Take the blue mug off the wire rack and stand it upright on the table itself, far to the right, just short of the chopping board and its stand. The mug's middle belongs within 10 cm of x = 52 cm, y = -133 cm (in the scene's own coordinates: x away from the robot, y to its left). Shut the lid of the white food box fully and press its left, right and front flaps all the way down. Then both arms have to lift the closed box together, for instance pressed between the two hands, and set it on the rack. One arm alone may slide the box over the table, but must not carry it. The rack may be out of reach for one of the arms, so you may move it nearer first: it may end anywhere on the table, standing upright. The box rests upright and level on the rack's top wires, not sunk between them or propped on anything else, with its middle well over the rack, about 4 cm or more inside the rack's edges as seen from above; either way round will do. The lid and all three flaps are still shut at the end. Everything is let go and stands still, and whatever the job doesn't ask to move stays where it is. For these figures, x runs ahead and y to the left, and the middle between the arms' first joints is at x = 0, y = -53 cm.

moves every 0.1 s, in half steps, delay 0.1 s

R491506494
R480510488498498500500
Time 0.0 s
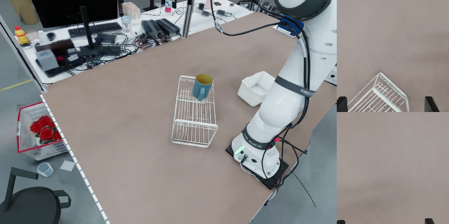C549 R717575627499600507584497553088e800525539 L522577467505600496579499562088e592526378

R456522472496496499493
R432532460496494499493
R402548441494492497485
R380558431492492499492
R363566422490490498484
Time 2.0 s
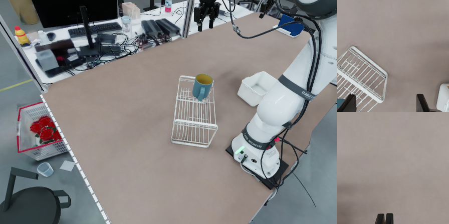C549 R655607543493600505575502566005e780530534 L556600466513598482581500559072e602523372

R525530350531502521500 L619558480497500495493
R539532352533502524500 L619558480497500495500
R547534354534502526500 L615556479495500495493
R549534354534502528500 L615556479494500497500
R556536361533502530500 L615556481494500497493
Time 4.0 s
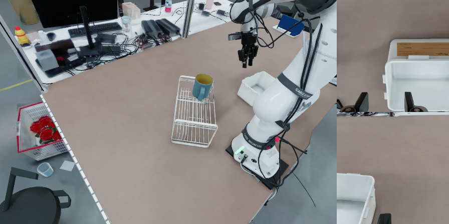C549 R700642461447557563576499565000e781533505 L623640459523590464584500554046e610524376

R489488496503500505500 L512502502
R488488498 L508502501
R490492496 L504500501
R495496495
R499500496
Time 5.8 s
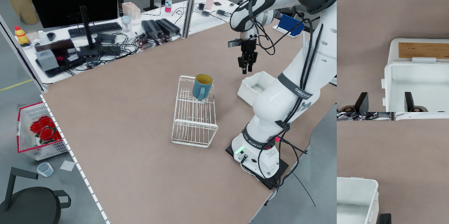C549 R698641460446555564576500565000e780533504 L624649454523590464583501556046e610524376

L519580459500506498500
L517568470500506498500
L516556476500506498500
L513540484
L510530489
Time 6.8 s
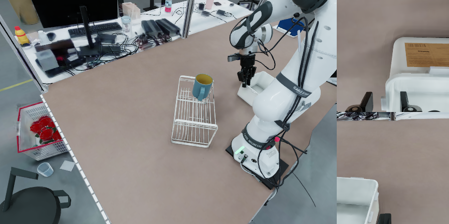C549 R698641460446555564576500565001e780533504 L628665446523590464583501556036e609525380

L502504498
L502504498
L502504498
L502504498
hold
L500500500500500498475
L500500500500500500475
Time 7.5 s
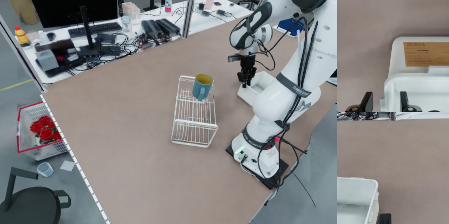C549 R698641460446555564576500565001e780533504 L628665446523590464584500554035e609525380

L500498500500500500475
L500498500500500500491
hold
hold
hold
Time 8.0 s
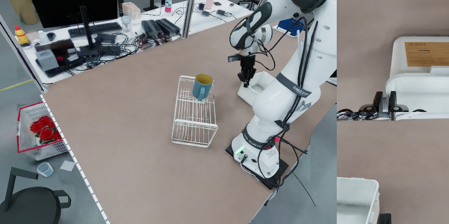C549 R698641460446555564576500565001e780533504 L628665446523590464584500554011e609525380

hold
hold
hold
hold
L500498500500500500489
L500498500500500500489
L500498500500500500489
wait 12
L500496500502500500490
L500494500504500501490
L500488502510500504490
L498484502513500504490
L497480506515500507490
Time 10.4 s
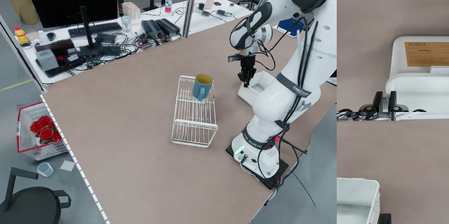C549 R698641461446555564576500565001e780533504 L628665446523590464584500554011e610525380

L495478507517498507490
L491482527513498506490
L488484545511496506490
L486490569507494505490
L483492590505492505490
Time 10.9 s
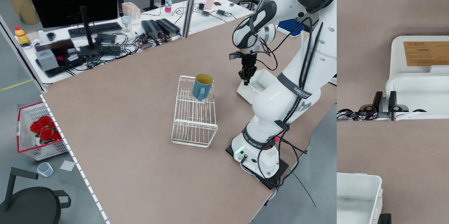C549 R698641461446554564576500565001e780533504 L628663450522593470584498554011e611524377

L480496606501490504490
L476504616500490502490
L476512620496490501490
L474514619496490501490
L474514617494492501490
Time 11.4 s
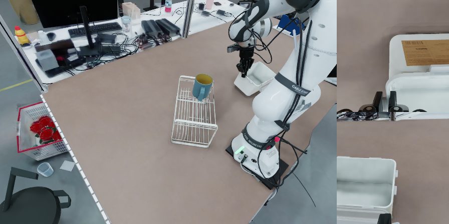C549 R698641461446554564576500565001e780533504 L627661466523594475581496558011e607527385

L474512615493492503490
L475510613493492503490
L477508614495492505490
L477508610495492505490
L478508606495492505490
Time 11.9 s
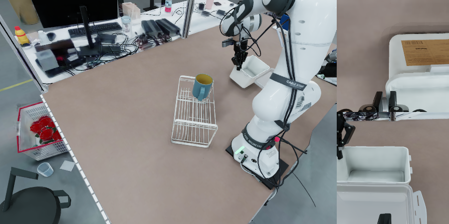C549 R698641461446554564576500565001e780533504 L625662484525594476578495562011e601534398

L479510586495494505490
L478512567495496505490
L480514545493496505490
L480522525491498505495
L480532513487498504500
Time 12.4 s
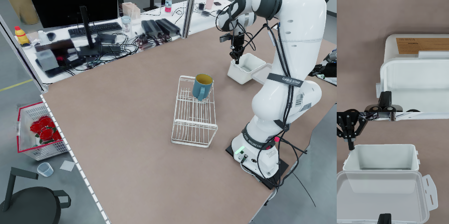C549 R698641461446554564576500565001e780533504 L625660496528593476576494564000e598540406

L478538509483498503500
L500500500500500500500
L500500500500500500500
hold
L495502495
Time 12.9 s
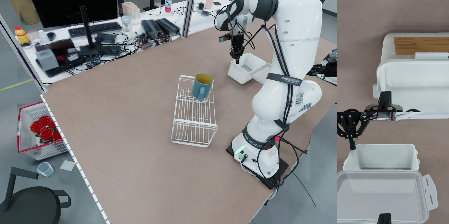C549 R698641461446554564576500565001e780533504 L626660496529592473577494564000e597542408

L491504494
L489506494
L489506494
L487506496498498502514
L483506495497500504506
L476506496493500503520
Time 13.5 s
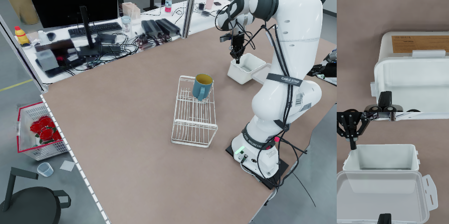C549 R698641461446554564576500565001e780533504 L626660497529592474577494564007e597541408

L470506495489502504509
L466506496487502506527
L465508504487502506515
L470518507491502507516
L477532506493502507500
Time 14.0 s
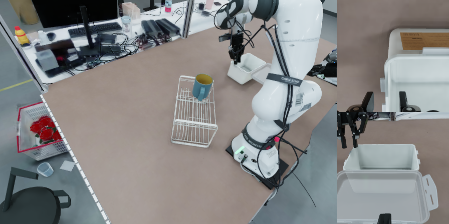C549 R698641461446555564576500565001e780533504 L624658495529591470577497564034e597542408

L486546502493504507500
L490556498495504507500
L492558499495504507500
L492556499497502508500
L489546502499502508493
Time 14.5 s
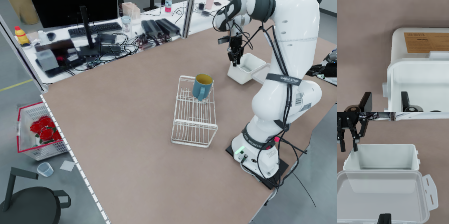C549 R698641461446555564576500565001e780533504 L624662493530590467577498564038e596543410

L487538504501502508493
L485530506501502508471
L485526506501502508477
L485526506501502508479
L485526506501502508494
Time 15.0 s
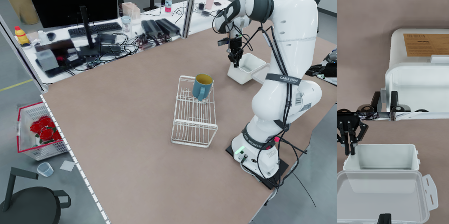C549 R698641461446555564576500565001e780533504 L625664493530589467577498564013e596544411

L485526506501502508500
L485526506501502508500
L485526506501502508500
L485526506501502508500
L485526506501502508500
L485526506501502508500
L485526506501502508500
L485526506501502508490
L485526506501502508490
L485526506501502508490
L485526506501502508490
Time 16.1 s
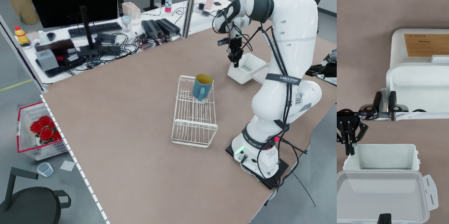C549 R698641461446555564576500565001e780534504 L625664493530589467577498564011e596544411

L485526506501502508490
L485526506501502508490
L485526506501502508490
L485526506501502508490
L485526506501502508490
L485526506501502508490
L485526506501502508490
L485526506501502508490
L485526506501502508490
L485526506501502508490
L485526506501502508490
L485526506501502508490
L485526506501502508490
L485526506501502508490
L485526506501502508490
R500512500 L485526506501502508490
R500524498 L485526506501502508490
R499554494 L485526506501502508490
R498582488500504502500 L485526506501502508490
R495620481 L485526506501502508490
R488650474499506504500 L485526506501502508490
R477660478499504504500 L485526506501502508490
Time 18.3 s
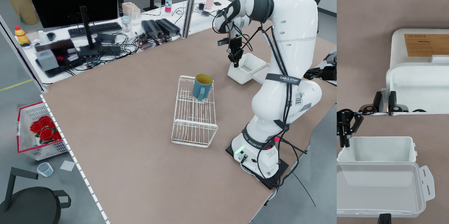C549 R700649461447556564577499564001e776536503 L625664493530589467577498564011e596544411

R467660482501506504500 L485526506501502508490
R451636500501504504500 L485526506501502508490
R443614515501504506500 L485526506501502508490
R434582531501502508500 L485526506501502508490
R428558541501500508500 L485526506501502508490
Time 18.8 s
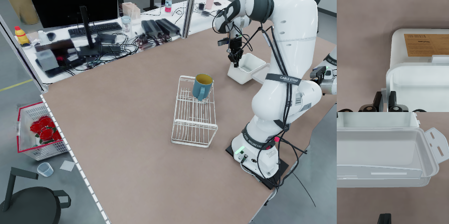C549 R697672464450556566579497562001e762547498 L625664493530589467577498564011e596544411

R432534543499498508500 L485526506501502508490
R436518544499498508500 L485526506501502508490
R450500532499498506500 L485526506501502508490
R461484524501496506500 L485526506501502508490
R474464508503494505500 L485526506501502508490
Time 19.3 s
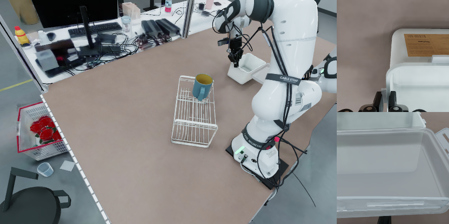C549 R688675473451557567580499560001e759549502 L625664493530589467577498564011e596544411

R482446497503492507500 L485526506501502508490
R491430494503492505500e544460503 L485526506501502508490
R494418501503494505500e554452507 L485526506501502508490
R494402511500496500500 L485526506501502508490
R491390519496498497500 L485526506501502508490
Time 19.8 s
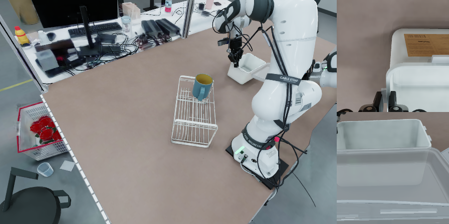C549 R685666472449556565579500562001e764544504 L625664493530589467577498564011e596544411

R482384533491500494500 L485526506501502508490
R476384545487500492500 L485526506501502508490
R466392557486500489500 L485526506501502508490
R460400566484500487500 L485526506501502508490
R452416577482500485500 L485526506501502508490
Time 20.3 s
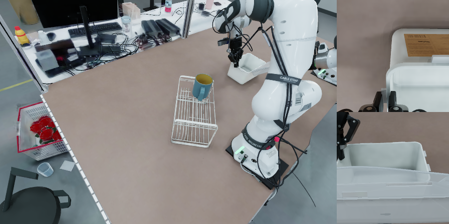C549 R680645477453565560579500562001e778533510 L625664493530589467577498564011e596544411

R448430582482500485500 L485526506501502508490
R440450589482500485500 L485526506501502508490
R435466595482500485500 L485526506501502508490
R438484589482500485500 L485526506501502508514
R440496579484502485500 L485526506501502508500
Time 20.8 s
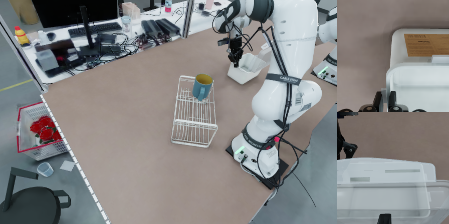C549 R670632492459576550578501563001e787528517 L625664493530589467577498564011e596544411

R452504559490502488500 L485526506501502508513
R461508538491502490500 L487524504499502508505
R472514520495502493500 L491514505499500506505
R478518509495502493500 L495502505497498504505
R476522510495502493500 L492476513500498502505
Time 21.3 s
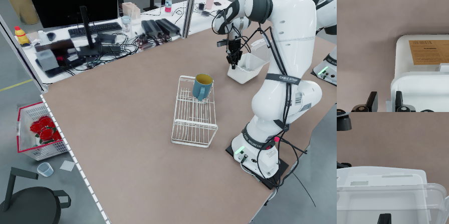C549 R663630503462581545578501563001e787527520 L623667493527590466578500562027e596545412

R473526514495502493500 L486456520
R468528519495502491500 L482440525
R466530523493502491500 L480426525
R467530517493502491500 L481430517
R469532513495502491500 L482438511
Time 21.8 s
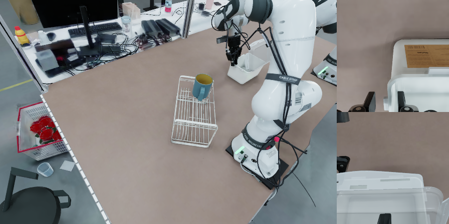C549 R662630505463582544578501563001e787527520 L621662497527591468578500563030e596545412

R475530506495502493500 L488454502
R478530500497502493500 L490464496
R480528499497502493500 L493472493
R482528499497500493500 L493474491
R482526499497500493500 L493474491
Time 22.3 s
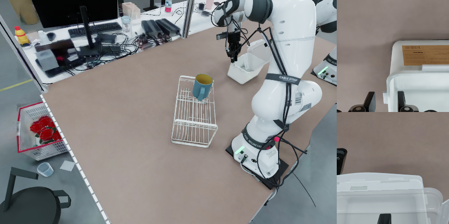C549 R661631507464583543578501562001e785528521 L620659499527591468578499563030e596545412

R482526499497502493500 L493474491
R482526497497502495500 L493476493
R487524496 L495482495
R495518495 L496490497
R501508496
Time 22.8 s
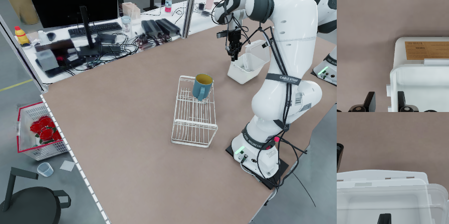C549 R658634507466584542578501562001e782529522 L620655498526591467578501563030e596544411

R504498499 L498504498
R506492501 L500506498
R506490503 L500506498
R507490505 L502506498
R505490505 L502506498
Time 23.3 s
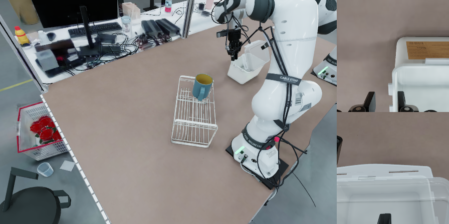C549 R658635506467585541578501562001e780530522 L619655498526591467578501563030e596544411

R505492505 L502506498
R505492505 L502506500
R505492505 L502504500
R506494503 L502504502
R506496503 L502502502
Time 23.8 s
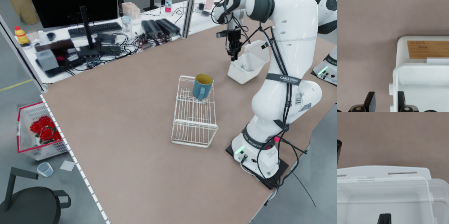C549 R658634506467585542579500562001e780530522 L619655498526590466578501563030e596544411

R506500503 L501502504
R506504503 L501502504
R504504501 L501502504
R502504500 L503502505
L503502505
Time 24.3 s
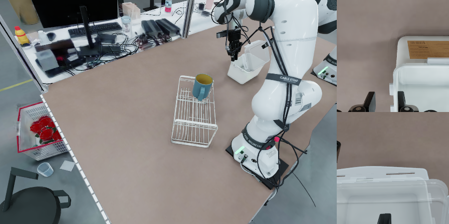C549 R658634506467584542579500562001e781529522 L619655497526590466578501563030e596544411

L503502505
L503502505
hold
hold
hold
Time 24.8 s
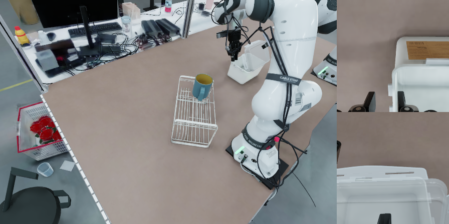C549 R659634507467584542579500562001e781529522 L620656498526591466578501563030e596544411

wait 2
R498500502 L498498512
R495502503 L496496524
R487510514496500497500 L492494549500500498492
R480518523495500495500 L488492571498502498492
R467532537491498492500 L487490589498504500486
R458546544486498489500 L487492601496504499493
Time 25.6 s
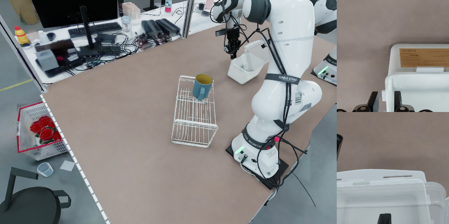C549 R658634509467584542579500561001e781530522 L618654504527591468577499564022e595548414

R452564545482496485500 L496498605496504499488
R450576542481498483500 L503502602496504501494
R450580532479498480500 L520512588495502503491
R451582524479498482500 L536520575495502505500
R455578515479498482500 L552524562497500506494
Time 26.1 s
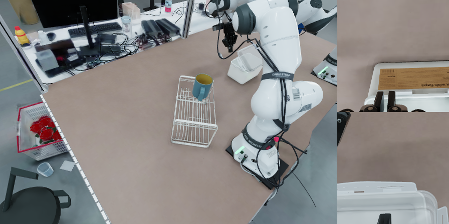C549 R653642518471588538579500561001e775532527 L618654520530590468578496562008e595563425

R460576509478498484500 L562526553497500508500
R467568503480498486500 L561526545497500508495
R470562499482498487500 L556524538497500508500
R477554494486498489500 L546528526499500508500
R479546490487498492500 L536532514499500508500
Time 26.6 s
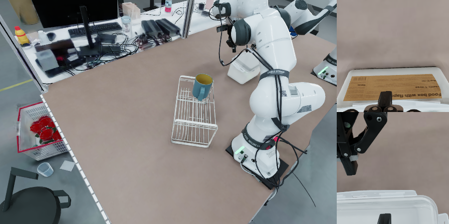C549 R649652522476592532579499561001e767537531 L629659529530589467578496562001e601578433

R482538489489498494500 L527536498499500508500
R484532489491498494500 L520536491499500508500
R484528489491498494500 L519532485500500510499
R484524489491498494500 L520528477498502510499
R484522489491498494500 L521520469498502510500
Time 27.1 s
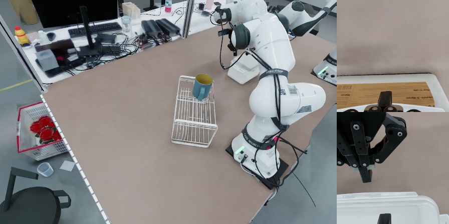C549 R649655522477592530579500561001e765538532 L633666529531589467578496563001e603582435

R484522489491498494500 L520508465498502510500
R484522489493498495500 L520498463498502510500
R485520491493498495500 L519490459498502510500
R491520492495498495500 L517486462499500508500
R497520493495500495500 L512486466499500508499
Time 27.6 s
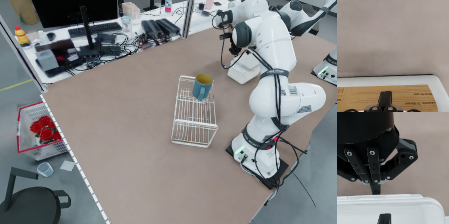C549 R647655522477593528578500562001e764539532 L636671527530590467579497562001e603579434

R503520494 L507484469499500506499
R507520495 L502486474497500506499
R507520495 L500486478
R507520495 L501486480
R507520495 L501486480
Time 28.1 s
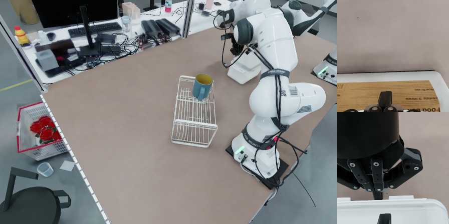C549 R646655522477593527578501562001e763540532 L638671525529590467579497561001e604576433

R507520495 L501488482
R507520495 L501490482
R509520495 L503496484
R509520495 L507500485
R509520497 L510502488
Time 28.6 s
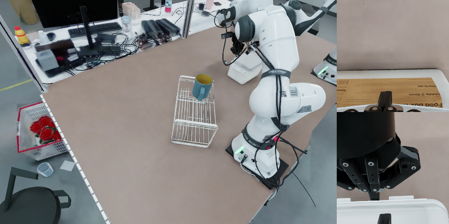C549 R646655521477594527578501562001e763540532 L636669524527591468578499562001e603573432

R509520497 L510504489
R509520497 L510504491
R509520497 L509504493
R508520499 L509504493
R508520499 L506502499
R508520499 L501500504
R508518499 L492486511
R508518499 L483472519
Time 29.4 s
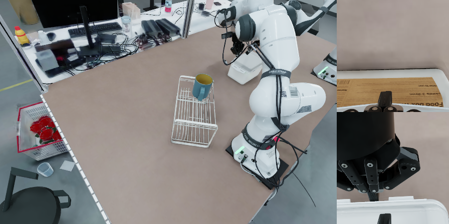C549 R646655521477594527578501562001e763540532 L636668523526591467578499562001e603572431

R511510498 L470440523
R511502496 L460416532
R513486494 L448392522504498499500
R515468492 L436376505508496501499
R520444501501496496500 L420374472510492504514
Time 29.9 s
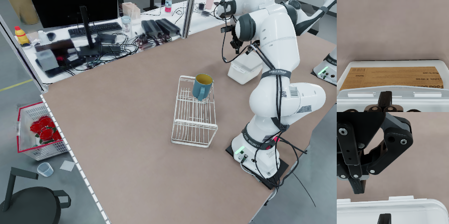C549 R646655521478594526578501562001e764539533 L631656524526590465578502562001e603570430

R524418512502492498500 L406374442511488506506
R530398538504488499514 L390390404512484510512
R539386557506484499507 L380406384516480513500
R550384577507480497512 L370422367517478517513
R560392589507476497500 L368432356521478520507
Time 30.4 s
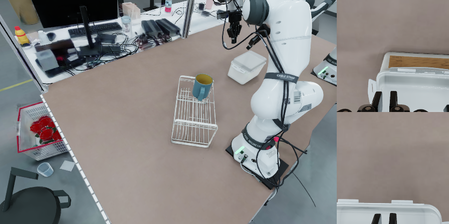C549 R645644524477595521573503568010e768536534 L613634513522594473572503569013e598548413

R565398596507474497512 L368434354523478520513
R567402598507472497507 L372432359525478518507
R565404596506470499513 L375428363525480518514
R562406592506470499506 L376426372527480519508
R560408589508470501512 L381426374525482518513
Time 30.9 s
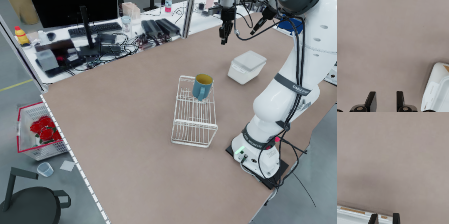C549 R650628542475596516560502580022e780530534 L587622485512598484559506581031e603526381

R560410587508470499507 L385428377525482518506
R560410589506470499512 L396436373524482516509
R562410590507472497507 L400444370522484514500
R562412590507472495512 L412456359518484511500
R559412585505474495506 L419464353515486509500
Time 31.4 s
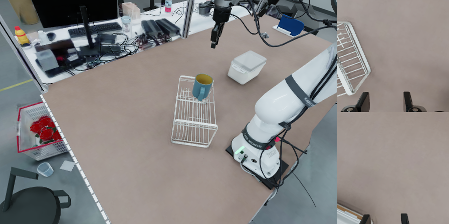C549 R655613559471595511541503591038e789526532 L566613456504600494544504590043e616522354

R551418569503476494509 L424470347513486508500
R545426558503480496500 L425474341511486508500
R538442539503486496505 L424474335507488507500
R534454526503490496500 L423472329505488509500
R533468510503494496500 L422468327503488509500
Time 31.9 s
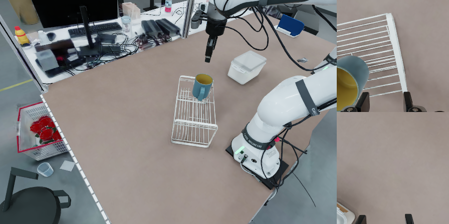C549 R659602573470595507528501596048e792526532 L554613423505600498531500595044e630527336

R531476499 L420466324502486511500
R529480495 L420468326502486511500
R529480495 L418468326502486511500
R529480495 L422480337500490510500
R527482496 L425490345500492510500
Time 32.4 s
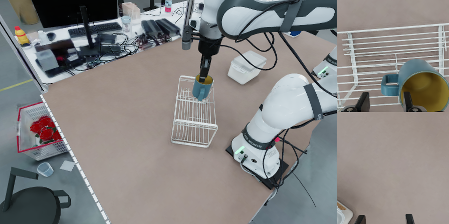C549 R660601574470595507526501597048e793525532 L543614389505600500518499598044e642533327

R521486497 L431508367498494510500
R514496498 L433522383498498510500
R508506501 L436528408498500512500
R504510501 L441528427496504511500
R500510502 L447516444494504511500
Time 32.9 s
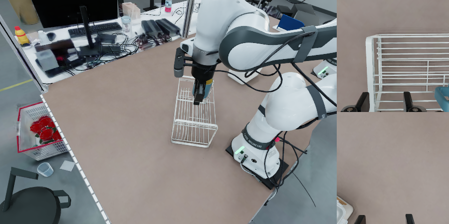C549 R663598573471596508526500597048e795525530 L537623367505600503512497599044e646536327

R496504501 L446506456494504509500
R494500501 L449490467494504509500
R492498501 L448480471492504509500
R492498501 L448474473492506509500
R494498501 L448472473492506509500
